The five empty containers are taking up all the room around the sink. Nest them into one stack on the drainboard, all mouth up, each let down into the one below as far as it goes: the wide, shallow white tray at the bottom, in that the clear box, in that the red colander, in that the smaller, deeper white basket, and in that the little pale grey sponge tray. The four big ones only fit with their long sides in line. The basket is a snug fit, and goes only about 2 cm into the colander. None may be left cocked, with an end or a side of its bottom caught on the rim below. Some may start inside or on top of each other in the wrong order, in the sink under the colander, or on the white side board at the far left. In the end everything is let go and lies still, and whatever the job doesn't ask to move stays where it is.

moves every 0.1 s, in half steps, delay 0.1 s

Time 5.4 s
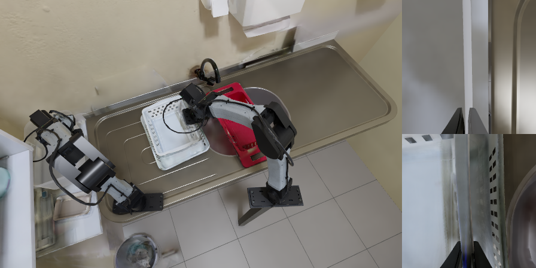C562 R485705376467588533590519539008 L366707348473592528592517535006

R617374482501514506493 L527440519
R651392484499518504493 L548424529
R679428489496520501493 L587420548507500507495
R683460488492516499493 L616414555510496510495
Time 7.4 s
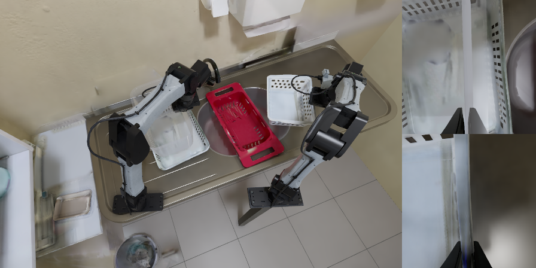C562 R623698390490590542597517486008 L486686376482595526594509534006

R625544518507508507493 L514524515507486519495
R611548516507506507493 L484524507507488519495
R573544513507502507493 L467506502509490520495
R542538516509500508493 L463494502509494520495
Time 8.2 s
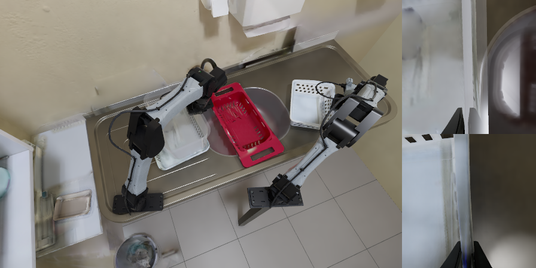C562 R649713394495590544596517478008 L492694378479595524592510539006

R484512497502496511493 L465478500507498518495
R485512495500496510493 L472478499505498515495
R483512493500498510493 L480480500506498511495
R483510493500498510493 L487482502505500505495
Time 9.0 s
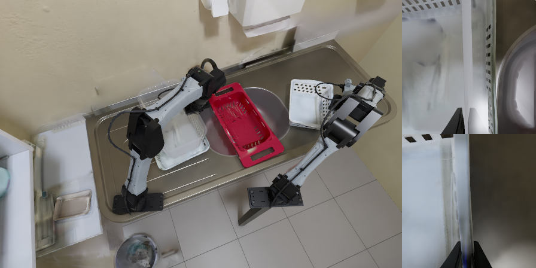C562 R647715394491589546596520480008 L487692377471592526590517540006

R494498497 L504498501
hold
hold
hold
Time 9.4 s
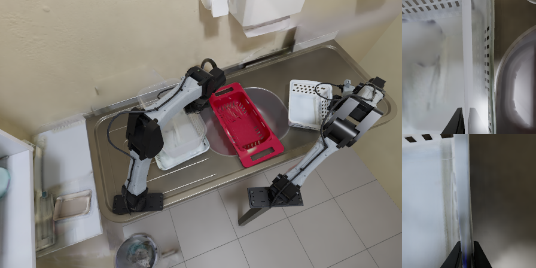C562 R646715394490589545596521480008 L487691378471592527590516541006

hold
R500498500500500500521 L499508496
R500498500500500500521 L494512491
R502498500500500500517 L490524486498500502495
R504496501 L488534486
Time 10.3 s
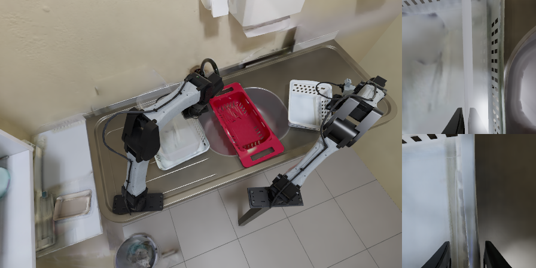C562 R646711394489589545596522480027 L485698375470592526590517540006

R480418496500492498518 L504552503
R444428494498486502518 L504548503
R389440494495476503510 L504542503
R353432504500468502500 L502540502
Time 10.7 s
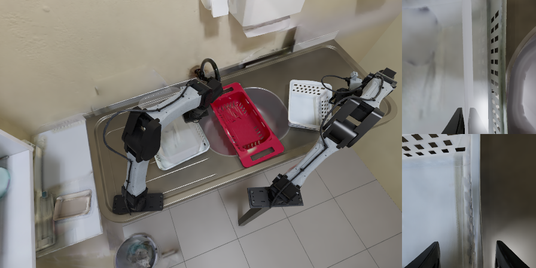C562 R643702393486589543596523483045 L486705376471592527590517541006

R325436512502460500500 L500530500
R321446513504460501500 L500522500
R330470510504462503500 L500516500500502502535
R334488507503464505500 L498516498498502502535
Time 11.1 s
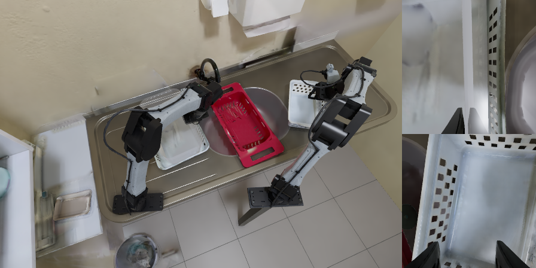C562 R613695396475589538597525505045 L486706376471592528590516541015

R340508510503464505500 L501516496498500502525
R345522515506464503500 L503520494
R359544517508466503500 L505502495
R371560518509468504500 L509480495
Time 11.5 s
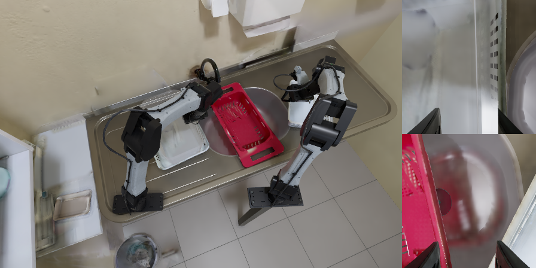C562 R586702396463589528592530526045 L485706376470591529590517540039

R401566519512476502500 L514446499
R423566521514482502500 L518418501
R455556523514492500500 L496420489496502497500
R474552522510498500500 L468440472494504499500
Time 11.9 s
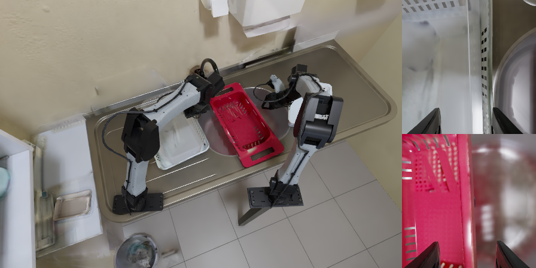C562 R572712395458588524587531538045 L487694379473591533591512541039

R490534521508500499500 L420456447495508495500
R495518517506502499500 L391442438502512486500
R498506514 L369434436510514477500
R496504509 L376434443515518472500
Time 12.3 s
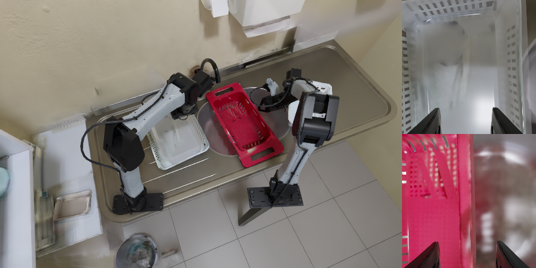C562 R570717397458587526587530539045 L473685370475591533592511538039

R495504505 L385450449515522472500
R495504503 L391462452513526474500
R496504501 L395466453510528475500
L401464454512532476500
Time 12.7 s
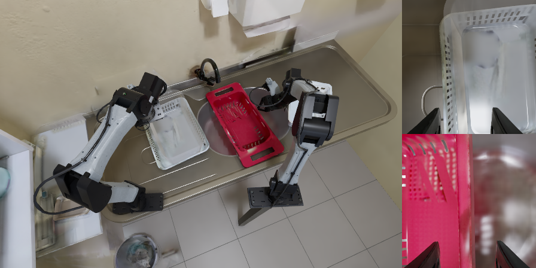C562 R569717397458587527587530539045 L444673357488589543593495537039

L416466461512536478500
L431474463510538479500
L456482474505540481500
L471486481505540481500
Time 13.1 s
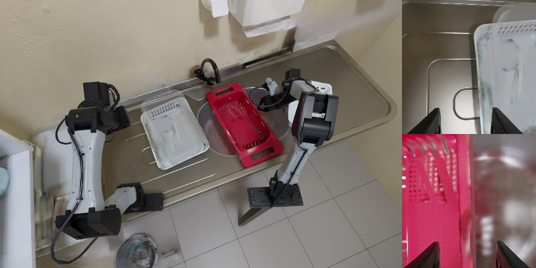C562 R569717398458587527587530539045 L425668348495587549593486534039

L489482492509538481500
L496476501511534484500
L510480512510528488500
L515484517510522490500
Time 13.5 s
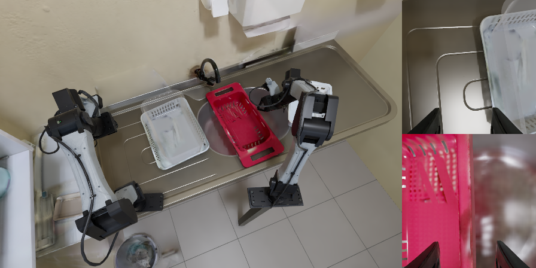C562 R569717398458587527587530539045 L420666344503587549595482526039

L519488520508516489500
L515488521508512491500
L511488520508508491500
L508488522508508491500
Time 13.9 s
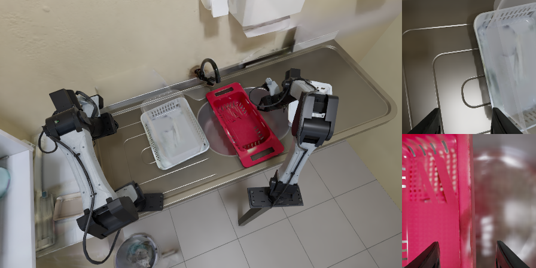C562 R569717398458587527587530539045 L421666344507586550596480520039

L507490518507506493500
L506492513507504495500
L503494509
L499494508
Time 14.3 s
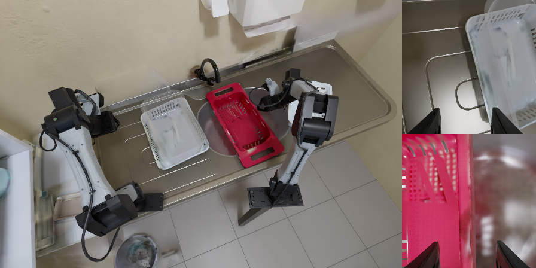C562 R569717398458587527587530539045 L422665346512585551596477517039

L497496506
L497498504
hold
hold
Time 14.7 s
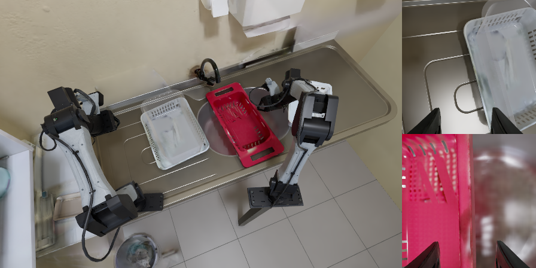C562 R569717398458587527587530539045 L422665347512584553596476517039

hold
hold
R494522497
R489542494
R487556494
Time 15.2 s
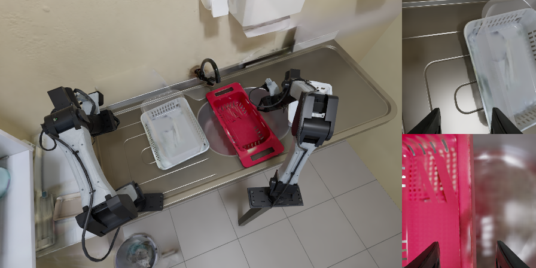C562 R568720396458587526587531539045 L422665347512584553596476517039

R487554502
R492540511506502499500
R495530517509502497500
R499514518509502497470
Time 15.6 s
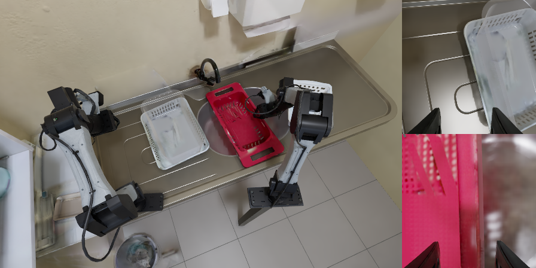C562 R566729394457587524586532539045 L422665347512584553596476517039

R501504516509502497470
R503498515506502499483
R502496511
R503494509504500499484
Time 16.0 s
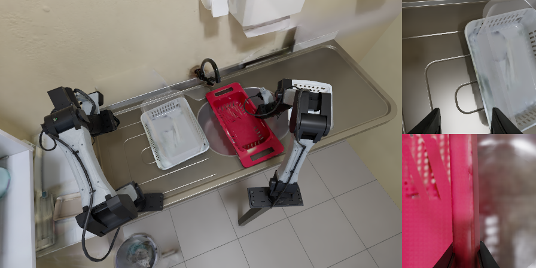C562 R566730395458587525587531539016 L422665347511584553596477517039

R503494509504500499484
R503494509504500501488
R503494507504500501488
R501480506498500498488
R501468506494500497490
R502438500485500493490
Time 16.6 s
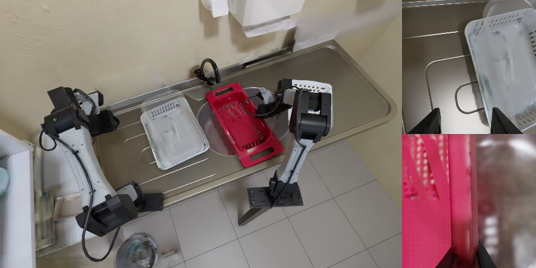C562 R566729395459588525587530539013 L422665347511584553596477517039

R501412492477500492490
R498388455474500497490
R494376418473498503490
R485362378478498512490
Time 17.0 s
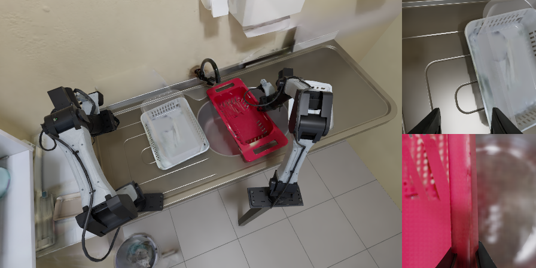C562 R567720396463591520588528538013 L422665347511584553596477517039

R476346360484498520490
R450336371495498530490
R426340381495500540490
R382364398490498545490
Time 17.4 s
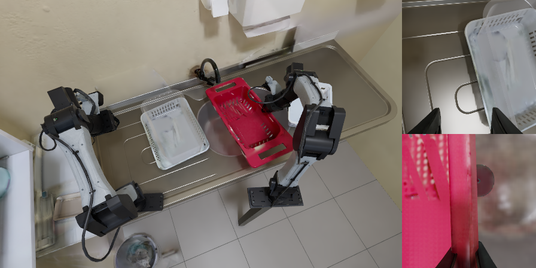C562 R565698381460590517587532537013 L422665347511584553596477517039

R353382413488500547490
R325400434489500541490
R316408449492504533490
R319416470496508524490
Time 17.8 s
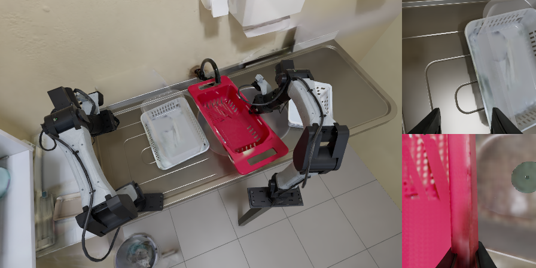C562 R545685369449585511581544539013 L422665347511584553596477517039

R324418493501512516490
R334416521511514508490
R338422542516518499490
R345448560522520492490
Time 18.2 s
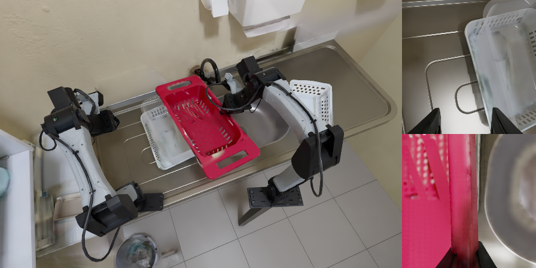C562 R515676365446584509578546542013 L422665347511584553596477517039

R352468569525520484490
R384494569525520484490
R413510568524518488490
R456518551519516493490
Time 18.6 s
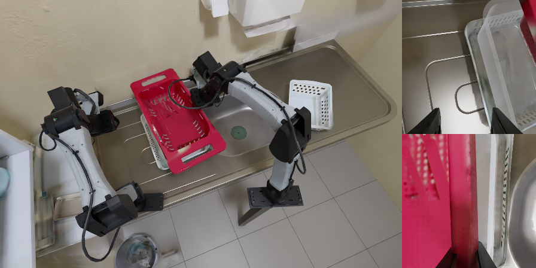C562 R489678372457589518584532543013 L422665347511584553596477517039

R479516539516512501490
R488490532517510509490
R488480522514506511490
R487468518512504512490
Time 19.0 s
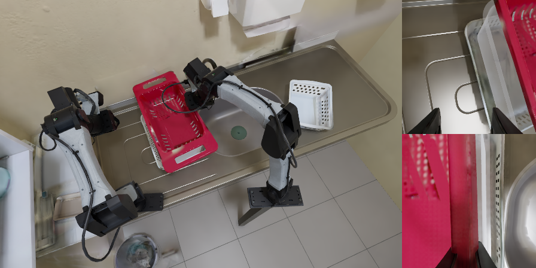C562 R488684375462590521587527540013 L422665347511584553596477517039

R487464518514502513490
R489466516512502510490
R489466514512502510490
R490468510510502510490
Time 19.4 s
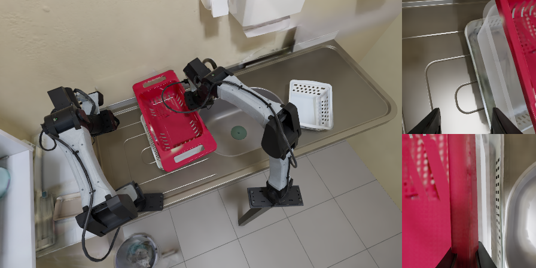C562 R488684376461589523587527540013 L422665347511584553596477517039

R493470505508500510490
R496474501505500507490
R498478498
R500488498
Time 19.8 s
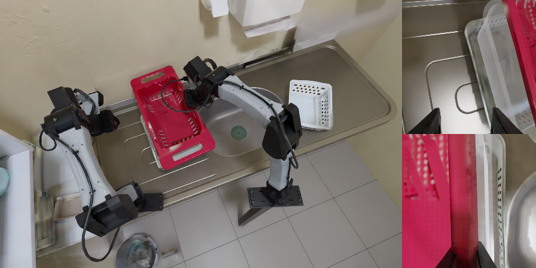C562 R487681377459587526587529540013 L422665347511584553596477517039

R498494498
hold
hold
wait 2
R500508500
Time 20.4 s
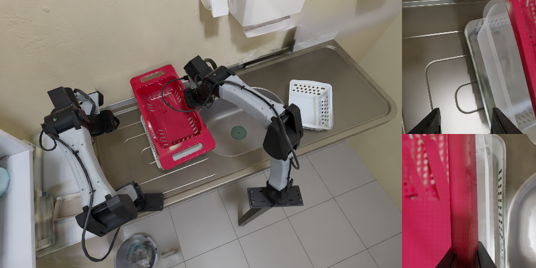C562 R487680377458587527587529541013 L422665347511584553596477517039

R500518500498500502490
R500534498
R500548498
R500558500
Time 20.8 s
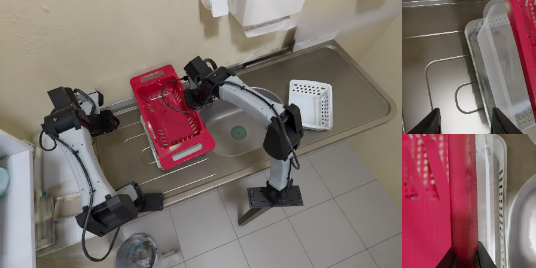C562 R487682377458587527587529540013 L422665347511584553596477517039

R498558502
R495554505
R495550505
R495542505
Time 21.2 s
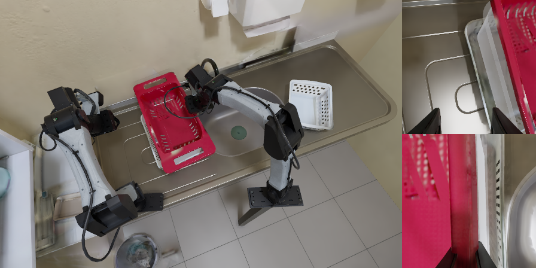C562 R487691376459588525587529540013 L422665347511584553596477517039

R495538505
R495526505
R497518504
R498512502499498504522
